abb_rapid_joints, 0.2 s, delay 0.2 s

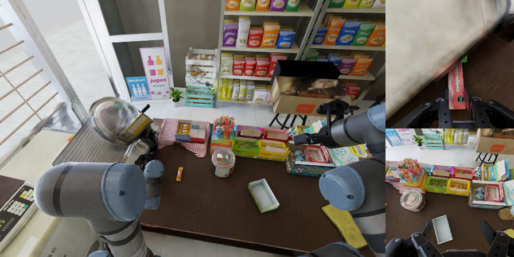R joints -71 -52 -112 -77 83 16, 371 -393 425, 49 3 -87, 0 -100 -3, 88. L joints -91 -105 -142 0 109 -38, 453 288 25, 38 33 -87, 65 -76 0, 31. Camera -68 0 957, 69 4 -72, 3 -100 -2
T_ROB_R: MoveAbsJ [-71.5,-52.3,-112.1,-76.7,82.5,16.2], vmax, fine, tool0;
T_ROB_R: g_MoveTo 87.6;
T_ROB_L: MoveAbsJ [-90.6,-104.9,-142.3,0.5,109.3,-37.8], vmax, fine, tool0;
T_ROB_L: g_MoveTo 31.0;

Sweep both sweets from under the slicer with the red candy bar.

T_ROB_L: MoveAbsJ [-90.2,-107.7,-137.9,-0.2,107.9,-34.7], vmax, fine, tool0;
T_ROB_L: g_MoveTo 0.0;
